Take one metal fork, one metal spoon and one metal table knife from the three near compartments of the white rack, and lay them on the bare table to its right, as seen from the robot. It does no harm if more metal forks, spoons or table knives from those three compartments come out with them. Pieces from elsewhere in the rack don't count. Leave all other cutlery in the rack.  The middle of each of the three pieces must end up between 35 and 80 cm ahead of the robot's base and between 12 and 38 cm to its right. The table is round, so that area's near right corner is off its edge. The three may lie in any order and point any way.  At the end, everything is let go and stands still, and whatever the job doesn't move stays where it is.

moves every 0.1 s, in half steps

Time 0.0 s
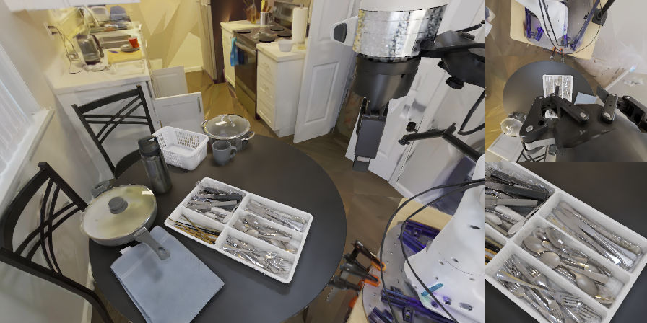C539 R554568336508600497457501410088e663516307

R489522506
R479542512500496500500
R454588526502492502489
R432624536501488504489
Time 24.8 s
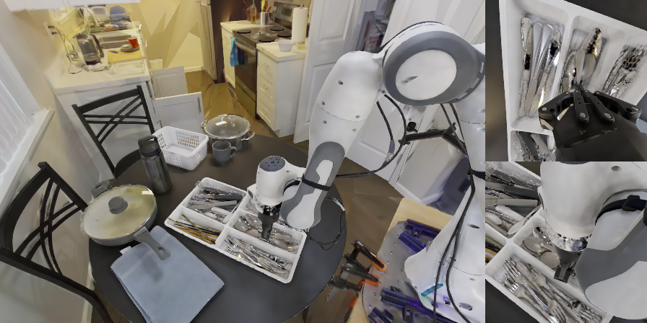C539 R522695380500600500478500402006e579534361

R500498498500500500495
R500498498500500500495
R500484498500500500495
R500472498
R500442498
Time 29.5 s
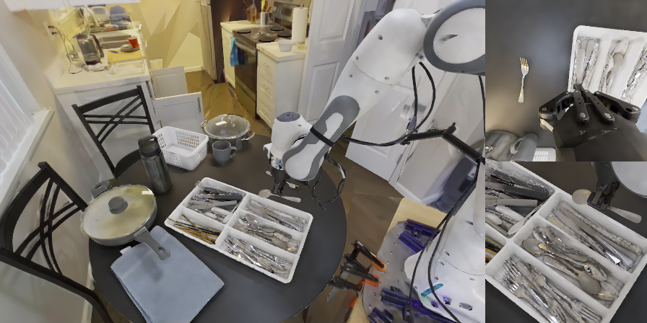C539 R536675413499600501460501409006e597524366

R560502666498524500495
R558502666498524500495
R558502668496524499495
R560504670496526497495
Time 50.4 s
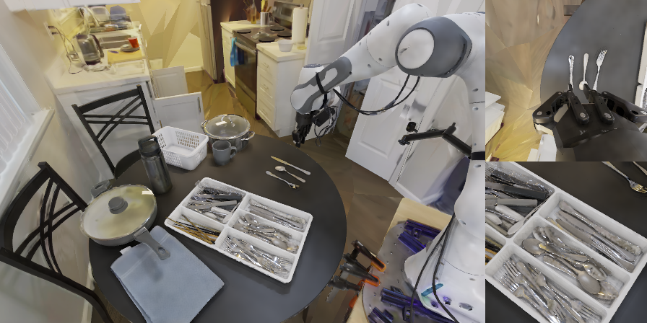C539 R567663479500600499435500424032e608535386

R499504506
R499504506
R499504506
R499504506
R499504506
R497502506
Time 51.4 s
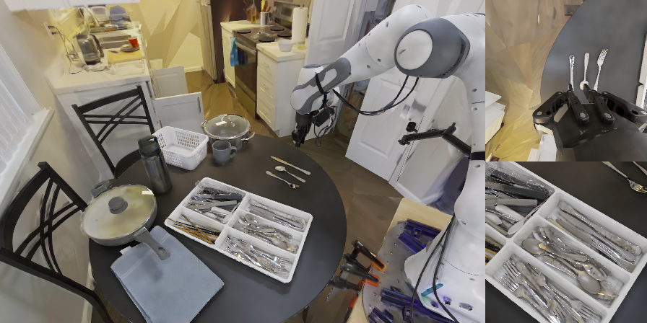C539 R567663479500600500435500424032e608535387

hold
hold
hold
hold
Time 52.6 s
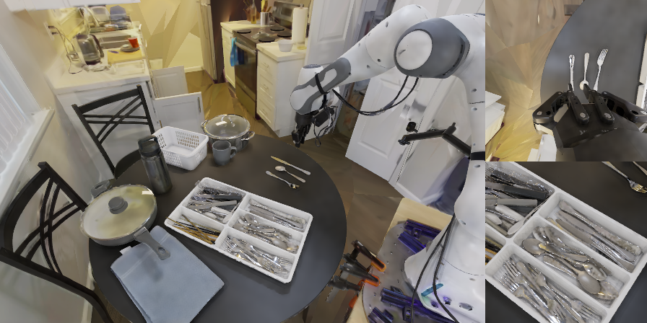C539 R566663479500600500435500424032e608535387

done
